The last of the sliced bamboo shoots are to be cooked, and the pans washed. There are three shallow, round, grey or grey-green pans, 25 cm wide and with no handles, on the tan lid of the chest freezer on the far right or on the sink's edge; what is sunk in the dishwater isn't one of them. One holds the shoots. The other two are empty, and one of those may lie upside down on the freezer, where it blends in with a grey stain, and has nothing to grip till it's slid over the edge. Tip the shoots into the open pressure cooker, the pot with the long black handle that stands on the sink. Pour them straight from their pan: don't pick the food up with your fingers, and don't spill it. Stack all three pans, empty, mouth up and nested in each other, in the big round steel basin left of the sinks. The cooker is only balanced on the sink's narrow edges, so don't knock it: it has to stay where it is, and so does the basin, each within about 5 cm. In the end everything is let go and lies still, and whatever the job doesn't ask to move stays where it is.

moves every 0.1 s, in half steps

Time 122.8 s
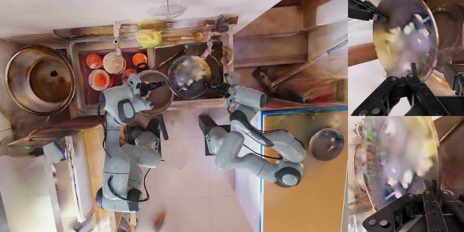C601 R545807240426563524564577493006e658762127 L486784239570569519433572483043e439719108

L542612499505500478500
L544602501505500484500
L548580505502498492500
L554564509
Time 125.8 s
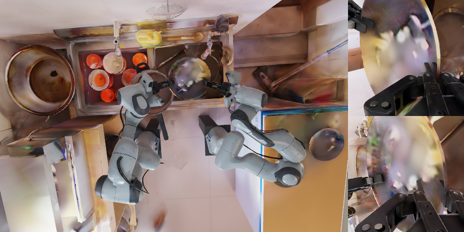C601 R545806241426562524562578492031e658763127 L501810240576562520440579484007e440717122

R513494489500498498518e509524487 L500486506
R531482482500498496508e510536469 L499482510
R560464476 L499484510
R582448471 L499486510
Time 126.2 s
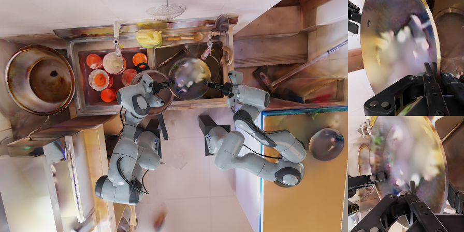C601 R548802240425562523562578492044e660767124 L501809240576562520440579485007e440717121

R614444473500502494500 L477490517
R632448474500502494500 L455494523
R644458473492522492500 L414490529498492498493
R646464469485538489500 L384488531498488498493
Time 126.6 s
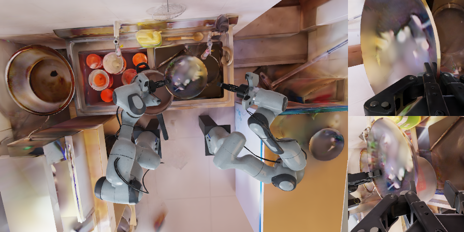C601 R567793239426562527561578487044e659774112 L494807243576561523441579483006e439717120

R636476464479554487500 L354476525496470496493
R629486460473564484500 L339462516496456496493
R619496457471570484500 L329452504494442496493
R611504457469574484500 L328448490494434496493
